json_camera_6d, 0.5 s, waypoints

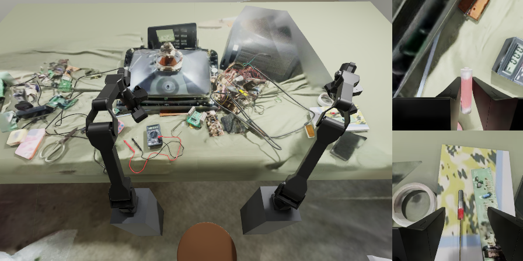R 707 -123 1004, 56 37 74, 13 84 -52, 50. L -281 -86 999, 14 41 90, 57 71 -41, 11. Camera 874, 0 -54 -84
{"right": {"position": [0.707, -0.123, 1.004], "rotation": [0.821, -0.384, -0.422, 0.126, 0.844, -0.521], "gripper": 0.050}, "left": {"position": [-0.281, -0.086, 0.999], "rotation": [0.806, -0.575, 0.138, 0.575, 0.706, -0.415], "gripper": 0.011}}

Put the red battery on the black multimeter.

{"right": {"position": [0.708, -0.123, 1.004], "rotation": [0.823, -0.383, -0.420, 0.126, 0.843, -0.522], "gripper": 0.050}, "left": {"position": [-0.203, -0.034, 0.978], "rotation": [0.957, -0.276, -0.088, 0.189, 0.825, -0.532], "gripper": 0.000}}
